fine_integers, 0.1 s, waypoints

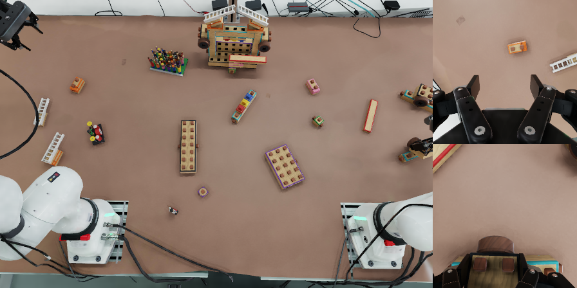R 296 -744 58, 15 2 -99, 36 -93 3, 64. L 582 707 308, 14 -8 -99, -85 50 -16, 70. Camera -49 58 1044, 33 1 -95, 1 -100 -1
29553,-74367,5786,30752,5738,2397,6381,58226,70697,30831,-15108,26565,-2148,6989

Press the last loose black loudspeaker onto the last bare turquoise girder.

29546,-73916,7620,30964,5420,2616,2317,58179,70747,30836,-15157,26544,-2108,7009
